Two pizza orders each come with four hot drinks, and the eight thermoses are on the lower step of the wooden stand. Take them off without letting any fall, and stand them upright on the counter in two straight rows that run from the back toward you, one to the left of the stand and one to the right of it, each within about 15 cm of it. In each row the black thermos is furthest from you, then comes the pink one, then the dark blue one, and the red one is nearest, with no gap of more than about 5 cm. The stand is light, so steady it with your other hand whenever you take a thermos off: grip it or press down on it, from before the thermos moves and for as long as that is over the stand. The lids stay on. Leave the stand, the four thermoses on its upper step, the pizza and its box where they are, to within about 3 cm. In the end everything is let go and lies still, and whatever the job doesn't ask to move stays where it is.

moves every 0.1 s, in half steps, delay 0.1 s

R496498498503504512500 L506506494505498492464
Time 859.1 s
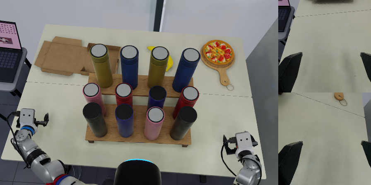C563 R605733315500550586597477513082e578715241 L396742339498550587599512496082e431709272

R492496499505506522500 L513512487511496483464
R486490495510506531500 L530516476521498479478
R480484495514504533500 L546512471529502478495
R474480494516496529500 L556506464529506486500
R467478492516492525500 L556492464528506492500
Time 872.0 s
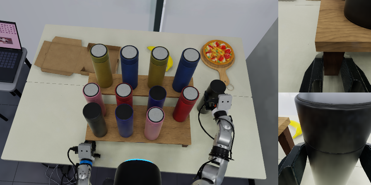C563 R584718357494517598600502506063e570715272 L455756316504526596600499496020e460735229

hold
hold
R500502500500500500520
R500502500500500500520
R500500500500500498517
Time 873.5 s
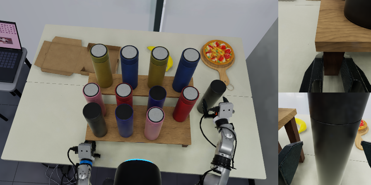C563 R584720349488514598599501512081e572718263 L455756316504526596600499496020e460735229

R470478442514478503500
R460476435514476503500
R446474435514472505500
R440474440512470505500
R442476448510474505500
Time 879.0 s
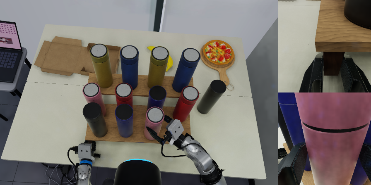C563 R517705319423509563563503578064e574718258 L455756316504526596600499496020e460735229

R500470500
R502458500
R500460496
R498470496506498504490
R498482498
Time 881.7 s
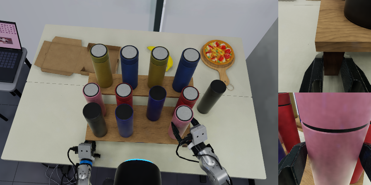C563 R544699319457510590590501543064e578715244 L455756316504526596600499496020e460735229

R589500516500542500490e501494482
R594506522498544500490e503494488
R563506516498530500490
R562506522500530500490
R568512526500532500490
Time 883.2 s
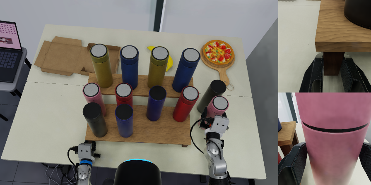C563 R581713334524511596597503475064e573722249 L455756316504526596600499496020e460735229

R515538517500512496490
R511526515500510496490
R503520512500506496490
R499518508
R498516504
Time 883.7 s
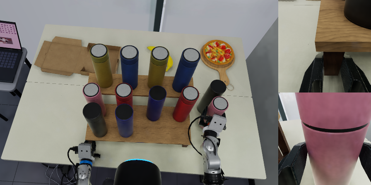C563 R583719337531511594595503468064e570725251 L455756316504526596600499496020e460735229

R496514504
R496514502502500496490
R494514502
R494512502
R494506502
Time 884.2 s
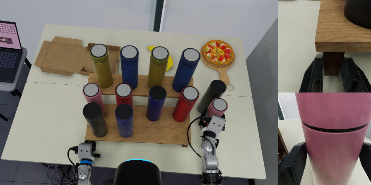C563 R584723337533510594594502466064e569726251 L455756316504526596600499496020e460735229

R494504502
R494506502
R494506500
R494504500
R494504500
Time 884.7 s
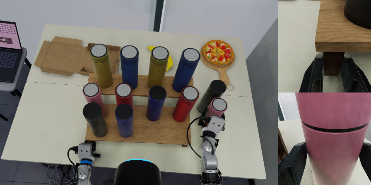C563 R584723337533509594594502467064e569726251 L455756316504526596600499496020e460735229

R496504500
R496504500
R498504500
R498504500
R500504500
R500504500
R500504500
R500504500
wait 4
R500504500498500502519
R500504500498502502519
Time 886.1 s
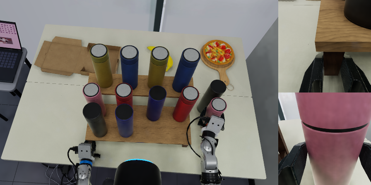C563 R583723338532509594595501467064e569726251 L455756316504526596600499496020e460735229

R500502500500502500517
R502490500
R502488500
R502492500
R502494500
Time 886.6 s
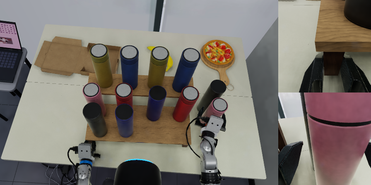C563 R583724338532510594595501468081e568726250 L455756316504526596600499496020e460735229

R493492488504498500500
R484490477
R480490465506496498500
R478492463506496498500
R474492464504496500500
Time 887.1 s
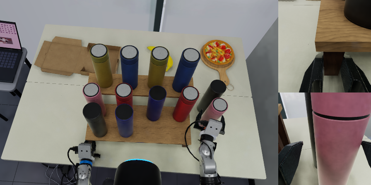C563 R581723333531509595595501469081e568726247 L455756316504526596600499496020e460735229

R472488466504494500500
R468488468504492500500
R464494470502492500500
R452492471502488500500
R440492470502482500500
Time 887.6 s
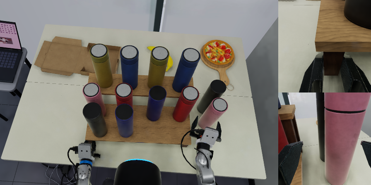C563 R573721325526506596597502474081e567726239 L455756316504526596600499496020e460735229

R426492475500476498500
R417492482500472498500
R419494487500472498500
R417498492498472498500
R416498496498470498500
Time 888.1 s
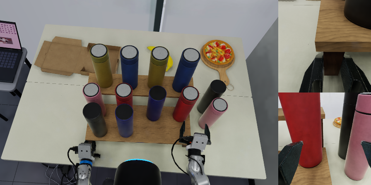C563 R559719322510505599599502490081e567726235 L455756316504526596600499496020e460735229

R422500497498472498500
R420500501498470498500
R414502504500468498500
R424504503500472498500
R434506504498476498500
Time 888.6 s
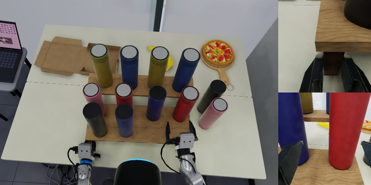C563 R543717323489503599599502511081e567727239 L455756316504526596600499496020e460735229

R442506506498478500500
R448508505498480500500
R458512505498484500500
R468510504498488500500
R474510504498488500500e505496514
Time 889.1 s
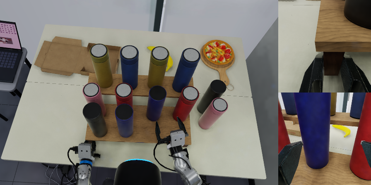C563 R532716324475501597597501525081e566728244 L455756316504526596600499496020e460735229

R476508504498490500500e507494514
R478508503498490500500
R478508503498492502500
R480508503498492500500
R480508503498490500500
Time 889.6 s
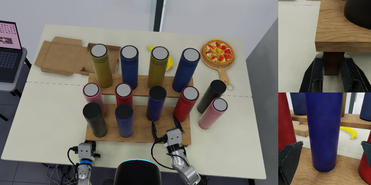C563 R528716325469500595595501531081e567728247 L455756316504526596600499496020e460735229

R486508501498494500500
R492508501
R494506498
R496506498
R496506498
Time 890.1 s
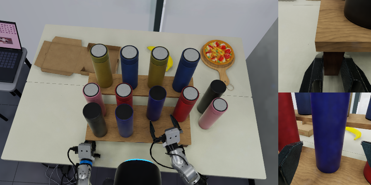C563 R526717326466501594594501534081e567728248 L455756316504526596600499496020e460735229

R496506498
R498504500
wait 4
R495502516
R488502533
R483502551
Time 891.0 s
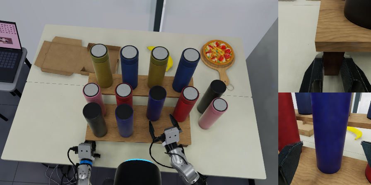C563 R525717327466500594594502534081e566728250 L455756316504526596600499496020e460735229

R482506557
R489508541
R490510535
R490504535
R492500529
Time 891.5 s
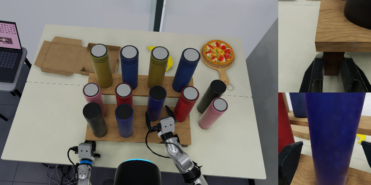C563 R522717337466501594594502534081e562729259 L455756316504526596600499496020e460735229

R495502520
R497500516
R497496512502500500460
R498496506502500500460
R498494502504500500460
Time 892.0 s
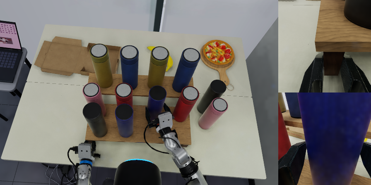C563 R521718341466502594594502534066e560729263 L455756316504526596600499496020e460735229

R498492502504500500460
R500492502504500500460
R500492502502500500460
R500486502
R500478502
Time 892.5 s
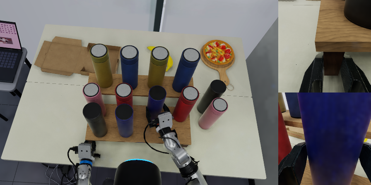C563 R521718341466502594594501534063e560729263 L455756316504526596600499496020e460735229

R500464500
R502450500
R502456500506500502490
R504470500506500502490
R504482500
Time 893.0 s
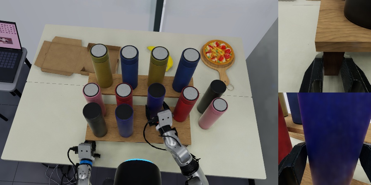C563 R520714341465504594594501535063e560728265 L455756316504526596600499496020e460735229

R504482500506500504490
R504482500506500504490
R504482500506500504490
R502486500
R502492500
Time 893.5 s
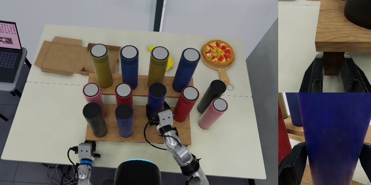C563 R521713341466502594594501534063e561727265 L455756316504526596600499496020e460735229

R500496500
hold
hold
hold
R509502483500502500490
R518504465
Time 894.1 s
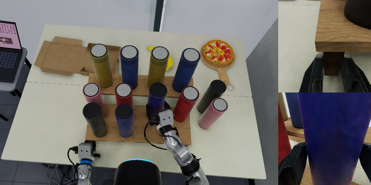C563 R521712341466501594594501534063e561727264 L455756316504526596600499496020e460735229

R534504446500506500490
R546498439500510500490
R548494439502512500490
R555492446502512500490
R563492452502514502490
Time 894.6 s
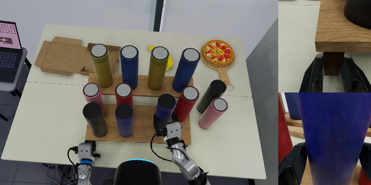C563 R529714329471502596596501529063e566727252 L455756316504526596600499496020e460735229

R571492455502516502490
R546492471504512502490
R551490481504512500490
R563492484502516500490
R585498480500522498490
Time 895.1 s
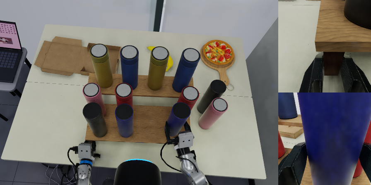C563 R542713322481501598598502519063e570724240 L455756316504526596600499496020e460735229

R559496486500516500490
R559496490500518500490e510478473
R570502491498522500490e510478475
R586504490498528500490
R594510492498534500490
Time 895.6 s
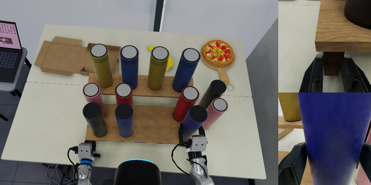C563 R556711319495500600600501505063e571720232 L455756316504526596600499496020e460735229

R594514492498534498490
R584520492496530500490
R576538495496532500490
R572554495498534500490
R564560496496532498490
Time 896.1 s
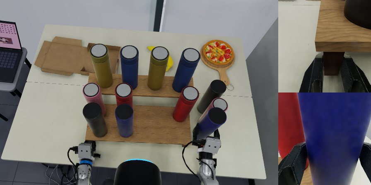C563 R572714318517500598598503483063e570721230 L455756316504526596600499496020e460735229

R548566497496524496490
R534564500496518496490
R526564500496516496490
R518554499494512496490
R514544499496510496490
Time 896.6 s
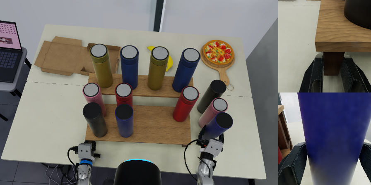C563 R581727318535500594594503465063e564727231 L455756316504526596600499496020e460735229

R510538497496506496490
R506534498496504498490
R502530498
R500528498
R498526498
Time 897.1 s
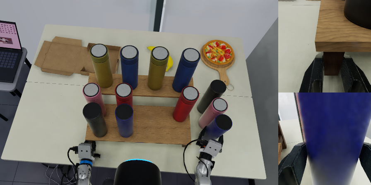C563 R583732319538500592592503462063e562729233 L455756316504526596600499496020e460735229

R498528496
R498524498
R500518496
R498512498
R498510496
